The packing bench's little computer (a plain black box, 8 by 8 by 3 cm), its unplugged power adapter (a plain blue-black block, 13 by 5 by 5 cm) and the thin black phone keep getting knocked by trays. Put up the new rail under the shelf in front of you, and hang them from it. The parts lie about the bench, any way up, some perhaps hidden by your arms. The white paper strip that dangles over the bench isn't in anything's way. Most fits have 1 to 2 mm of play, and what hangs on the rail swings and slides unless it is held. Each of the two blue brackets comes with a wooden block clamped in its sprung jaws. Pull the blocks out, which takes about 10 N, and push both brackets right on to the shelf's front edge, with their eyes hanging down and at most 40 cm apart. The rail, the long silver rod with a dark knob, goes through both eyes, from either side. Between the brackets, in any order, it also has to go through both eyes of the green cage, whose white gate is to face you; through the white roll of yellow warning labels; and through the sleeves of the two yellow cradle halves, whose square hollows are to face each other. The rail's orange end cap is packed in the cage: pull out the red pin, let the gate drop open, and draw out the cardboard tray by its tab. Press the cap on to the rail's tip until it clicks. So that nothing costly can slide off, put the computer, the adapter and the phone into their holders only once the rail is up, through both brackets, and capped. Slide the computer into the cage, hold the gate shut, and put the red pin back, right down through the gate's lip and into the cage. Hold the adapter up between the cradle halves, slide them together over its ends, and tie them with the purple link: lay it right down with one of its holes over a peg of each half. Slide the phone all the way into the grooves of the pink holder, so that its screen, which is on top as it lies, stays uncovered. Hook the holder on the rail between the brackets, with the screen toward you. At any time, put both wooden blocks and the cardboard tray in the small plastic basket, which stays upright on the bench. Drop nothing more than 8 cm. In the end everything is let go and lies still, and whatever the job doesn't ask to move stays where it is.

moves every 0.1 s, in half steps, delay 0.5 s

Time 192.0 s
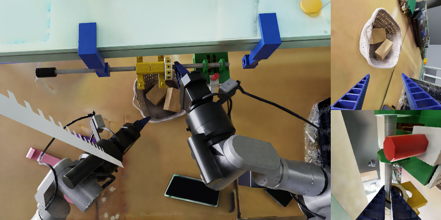C576 R507651318475533591501594466012e590642234 L485694287548560564548421538066e409669195

R515496501
R511496501
R504496501
R503496501
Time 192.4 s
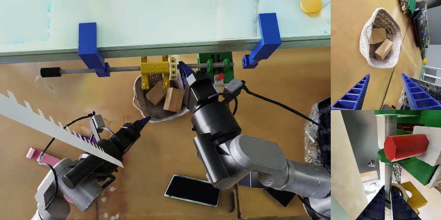C576 R510651318475533591501594466012e593641232 L485694287548560564548421538066e409669195

R503496501
R503496501
R503496501
R503496501
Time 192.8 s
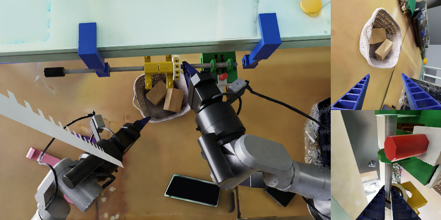C576 R512651318475533591501594466012e594641231 L485694287548560564548421538066e409669195

R503496501
R500496500
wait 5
R503496501
R507496502499500498490
R511496503
R512496504501500497490
R508498504
R504500501
R509500501
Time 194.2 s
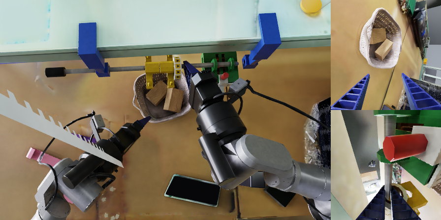C576 R513650318475533591501594466012e595640231 L485694287548560564548421538066e409669195

R515502501
R517502501
R515502501
R511502501
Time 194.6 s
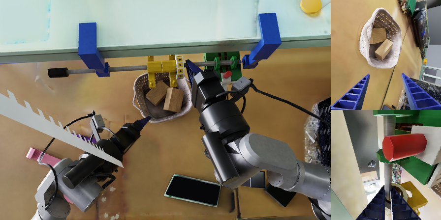C576 R514650319475533591503594466012e596639231 L485694287548560564548421538066e409669195

R511502501
R513502502
R513502502
R511502501
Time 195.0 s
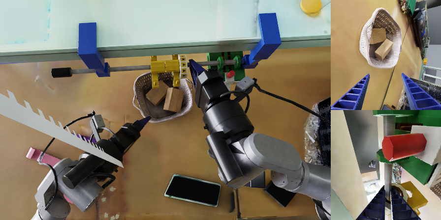C576 R517649319475533591503594466012e598638230 L485694287548560564548421538066e409669195

R507502502
R503502501
hold
hold
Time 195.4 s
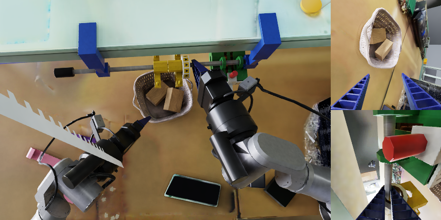C576 R518650319475533591503594466012e599638229 L485694287548560564548421538066e409669195

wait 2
R520502502
R535502503
R543502503
R543502503
R543502503
R541504503
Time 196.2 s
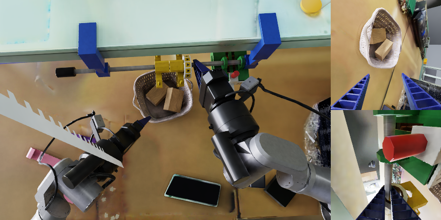C576 R519650319475533591503594466012e601637228 L485694287548560564548421538066e409669195

R526504502498500501514
R511504503498500501510
R504502501500500500507e499510496
R501506497e497510497
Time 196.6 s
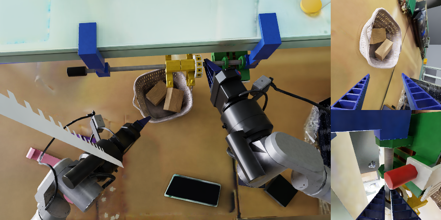C576 R527650319475533591503594466012e606634223 L485694287548560564548421538066e409669195

R499508498
R499506498
R484506497
R472506497
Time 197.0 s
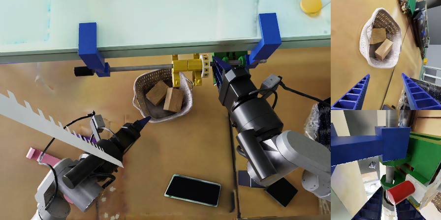C576 R531649320475533591503594467021e609632220 L485694287548560564548421538066e409669195

R463506496
R463504496
R463506496
R463506496
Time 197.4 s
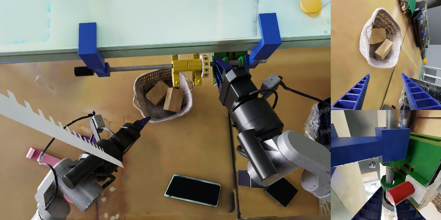C576 R531649320475533591503594467021e608633220 L485694287548560564548421538066e409669195

R465506495
R465506497
R478506497e478518509
R492508496e490514501
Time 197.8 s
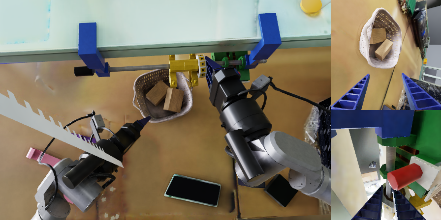C576 R525649320475533591502594467021e604636224 L485694287548560564548421538066e409669195

R513498475
R520490458
R517490456
R511494463
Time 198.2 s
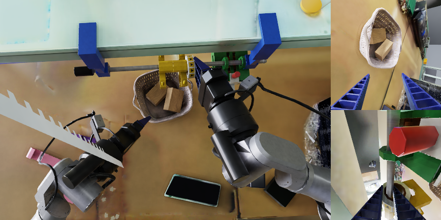C576 R518649320475532591502594467021e599639228 L485694287548560564548421538066e409669195

R506496468
R504496473
R503500478
R503500482e501508491
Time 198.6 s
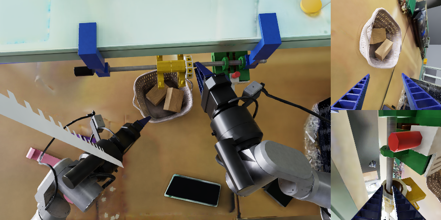C576 R520647314475533591503594467021e601639226 L485694287548560564548421538066e409669195

R503502484e500508494
R501502485
R502502487
R502500487
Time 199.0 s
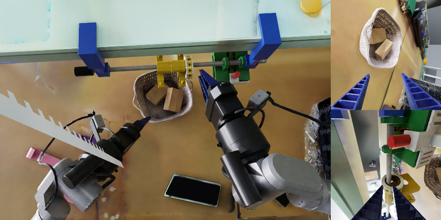C576 R522645309475533591503594467021e604638223 L485694287548560564548421538066e409669195

R503502489
R499504492
R499506496
R499506496
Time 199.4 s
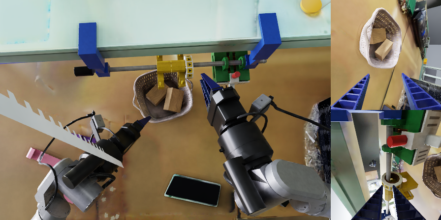C576 R523645306475533591503594467021e605639221 L485694287548560564548421538066e409669195

R499506496
R499506496
R499506496
R499504496
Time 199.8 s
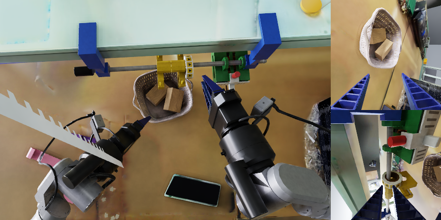C576 R523644305475533591503594467021e605638221 L485694287548560564548421538066e409669195

R497504499
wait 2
R506522492503498484500 L502474512507504489500
R511544484509496470500 L506448523515510476500
R514556478509496465509 L498442532520508470500
R513558477509494465509 L496446533518508471500
R513556477509494465509 L497448530516508472506
R513558477508494466505e501524470 L498444532518508473506
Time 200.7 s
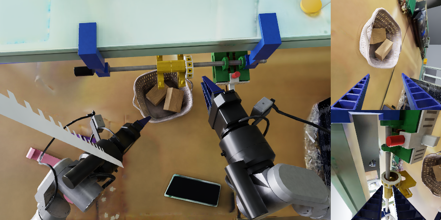C576 R523645304475533591505594467021e606638220 L485693287550558564547420536066e408668194

R511554477509496465500e499526471 L500444532518508473506
R512552479510496467500 L501450529516508473500
R506534487503498482500 L498476520509504484500
R505528490504498480500 L499472522509504482500
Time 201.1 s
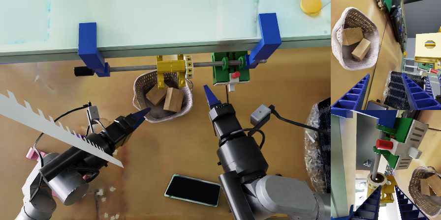C576 R526654301480530593529593477030e607640217 L487680293566537566530407521067e402664195

R507526489511496469500 L503448527515508474500
R506530487509496465500 L497466522509502482500
R503522489509498465500 L494492513503498495500
R497510492512498466500e482526497
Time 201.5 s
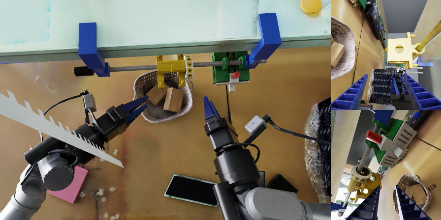C576 R529664297484527595551585485034e607644212 L487668298575514564512401507074e397659199

R494504496512498466500e480524498
R494498496512500466500
R491490499514498466500
R494484500514498466500
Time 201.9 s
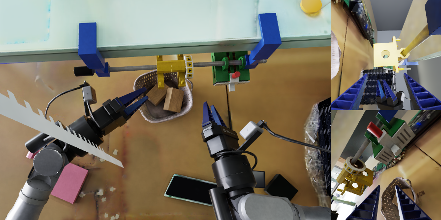C576 R530668295487523596569572492034e605647211 L488661302578500562500400500074e404665200

R499482503512500466500
R506476504513500468500
R513470508515500468500
R534464512516502467500
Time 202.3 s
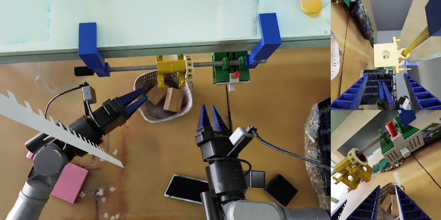C576 R529667294491516598585553499034e601651212 L488662302578500562500400500074e404665200

R544462517516502472500
R536470513510502480500
R527474510508500487500e520482489
R526476508507500489500e519484487
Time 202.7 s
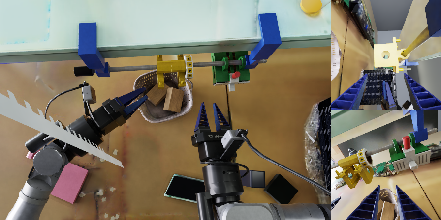C576 R529662295493507599595530504034e600650216 L488662302578500562500400500074e404665200

R528482508505502490500
R519484506504502492500
R515486506504502494500
R512488504
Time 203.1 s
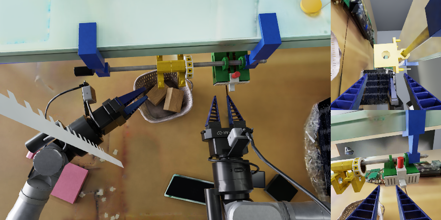C576 R537655298495499600599511505034e604645216 L488662302578500562500400500074e404665200

R512490504503500495500
R509492503
R507492502501500497500
R505492503503500497500
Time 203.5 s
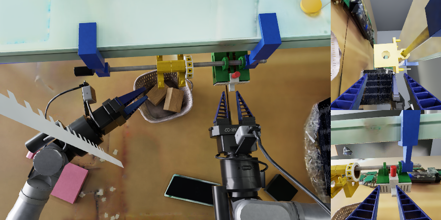C576 R542652299496496600600505504034e607642215 L488662302578500562500400500074e404665200

R508492504
R508496504
R503498503
hold
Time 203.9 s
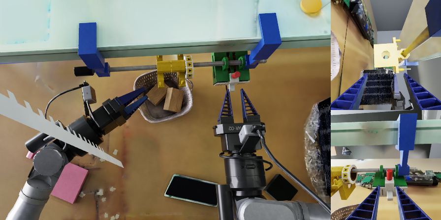C576 R544650300496494600600502504034e609639214 L488662302578500562500400500074e404665200

hold
hold
R501498523501500497500 L525500517
R502498544 L548500537
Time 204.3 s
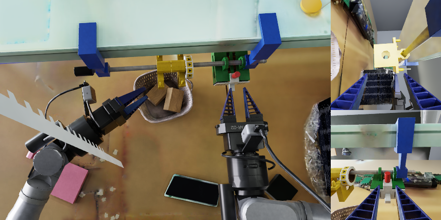C576 R545649300496493600600501504034e609638214 L488662302578500562500400500074e405665200

R503496541 L546500531
R501496534 L536502526
R500496532 L534502525
R500496519500500500466 L522500514499500498460
R500498506500500500466 L508502504499500498460
R500500500500498500481 L500504500498500501460
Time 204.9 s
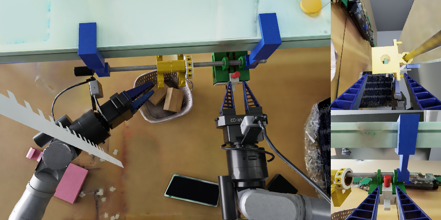C576 R545649305496493600600500504034e609637216 L492661306578500563500400500074e407665204

R500500500500500500487 L500504500498500501460
R502502499500500500487 L498504501501500502460
R500502500500500500487
R501490497 L481502500
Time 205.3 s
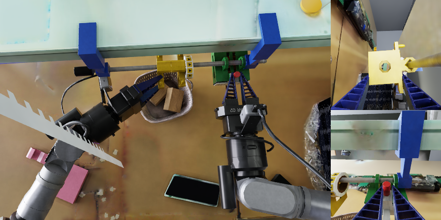C576 R545648311496493600600500504017e608637218 L499661310578499562500400500062e411665210

R501478496 L464500499
R500468487 L447502499
R499470479 L441504499
R497486454 L443504500
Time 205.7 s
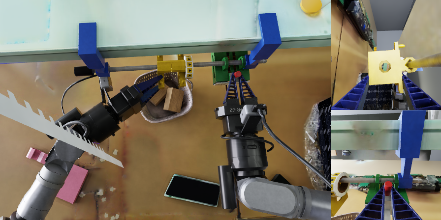C576 R545648311495493600600500505014e608636218 L499661310578500562500400500062e410665210

R499500435 L451502499
R498512431e508524461 L458502499
R498508463e504518475 L451504499
R499504490 L442504498
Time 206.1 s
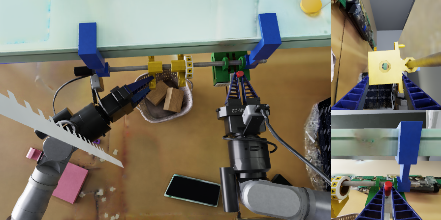C576 R545645309496493600600499504014e609635218 L493661310579500562500400500062e409665208

L436504498
L436504498
L462504500498498501515
L488504502498498501515
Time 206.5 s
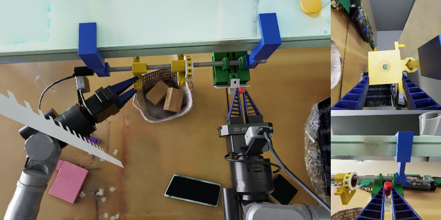C576 R545643298495492600600499505014e611636213 L482661310579500562500400500062e406665205

L498502501500500500512
hold
hold
hold
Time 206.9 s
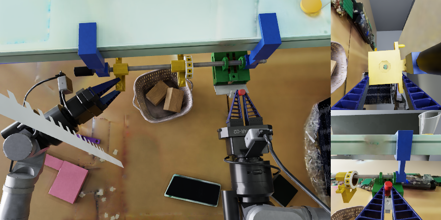C576 R545644297495493600600499505014e611637213 L471661309578499562500400500062e404664203

hold
L483500487
L470500474
L468502473
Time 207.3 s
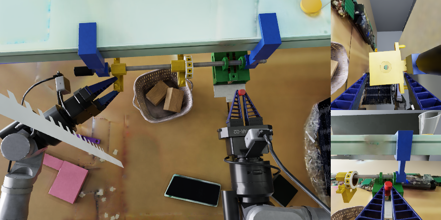C576 R545643297495493600600500505014e611637213 L469661309578500562500400500076e404664202

L482500485
L485500488
L485500486
L483500487
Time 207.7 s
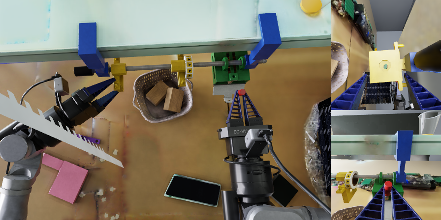C576 R545643297495493600600500505014e611637213 L468661308578499562499400500076e404664202

L487500487
L491500491
L493500492
L493498492
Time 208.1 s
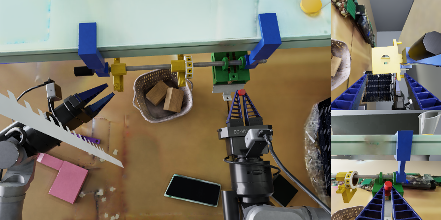C576 R545643297495493600600500505014e611637213 L463661304578500562499400500076e402663197

L493500492
L491500492
L494500494
L497500497
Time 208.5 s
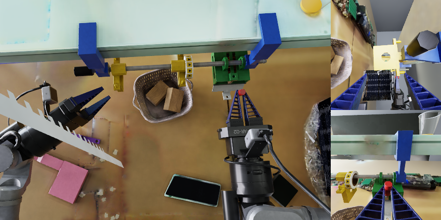C576 R545643297495493600600500505014e611637213 L460662302578500563499400500076e401663195

hold
hold
hold
hold
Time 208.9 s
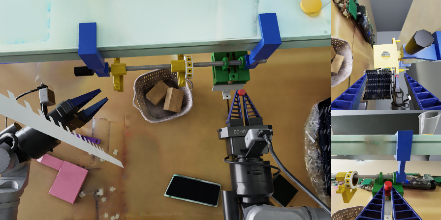C576 R545643297495493600600500505014e611637213 L459661301578500563499400500076e401663194

hold
R518524504490502495490
R539550508479506488490
R536544507481506487490
R535542509481504487490
R542550511478506486490
R537540511481506487490
R537542509481504487490
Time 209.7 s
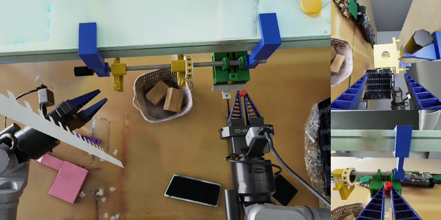C576 R546646297496496600600499504014e611636212 L458661301578500562500400500076e400663194

R541550509478506486490
R537542509482506489490
R537540509480504490490
R545550508473504488490
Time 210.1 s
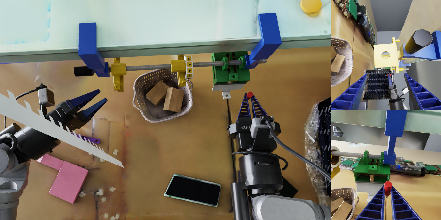C576 R555657299501514599599488501013e614630211 L458661301578500562500400500076e400663194

R537536509480504492490e505488496
R534536508481502494490e503490497
R541554503472504492490
R538534506480504492490
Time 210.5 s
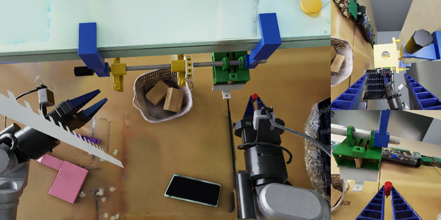C576 R562667300506529595598480500013e615626212 L458661301578500562500400500076e400663194

R534532506479502494490
R540550501469502496490
R531528504482502497490
R531528504480502498490
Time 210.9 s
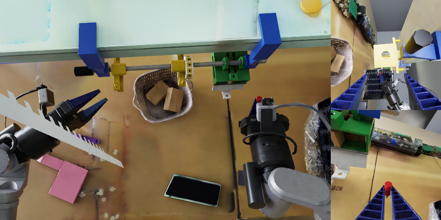C576 R570678301510546588597474503013e616622212 L458661301578500562500400500076e400663194

R537550498467500496490
R545552502465500497490
R537556498466500501490
R529558499467500503490
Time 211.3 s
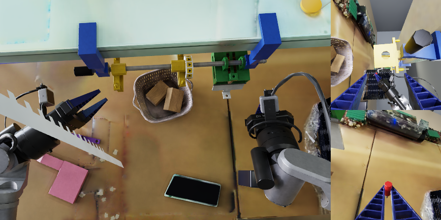C576 R576686301513561578596471507013e616618213 L458661301578500562500400500076e400663194

R523560499465498503490
R513558500465496508490
R504556499468496511490
R499556498468494513490e470538531
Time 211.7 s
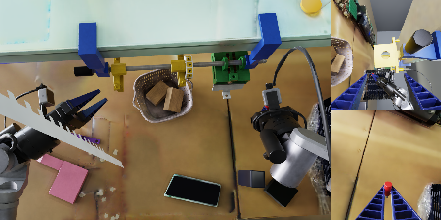C576 R583697300513577562595472515013e615616216 L458661301578500562500400500076e400663194

R494558496469494515490e463544534
R497562499477500512490
R503566501483500506490
R503560497487498504490
